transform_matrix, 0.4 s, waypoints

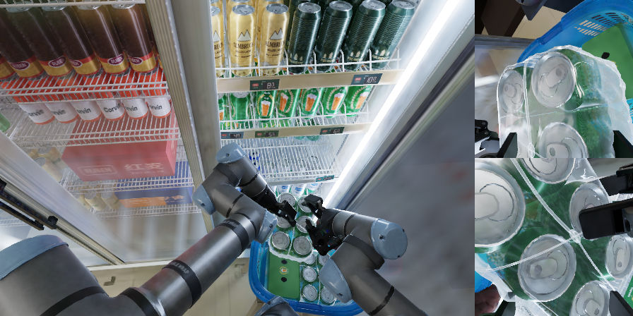R 407 -237 133, 54 24 -81, 66 48 58, 88. L 385 -150 120, -34 -56 -76, 42 64 -65, 88. Camera 73 2 890, 60 0 -80, -1 -100 0
right matrix: -0.526 0.658 0.539 0.407 0.845 0.477 0.242 -0.237 -0.097 0.583 -0.807 0.133; gripper: 0.088
left matrix: -0.845 0.416 -0.336 0.385 0.534 0.635 -0.558 -0.150 -0.018 -0.651 -0.759 0.120; gripper: 0.088

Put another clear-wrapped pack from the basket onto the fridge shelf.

right matrix: -0.533 0.658 0.532 0.416 0.842 0.476 0.256 -0.239 -0.085 0.584 -0.807 0.137
left matrix: -0.853 0.429 -0.298 0.388 0.518 0.620 -0.589 -0.161 -0.068 -0.656 -0.751 0.129; gripper: 0.087
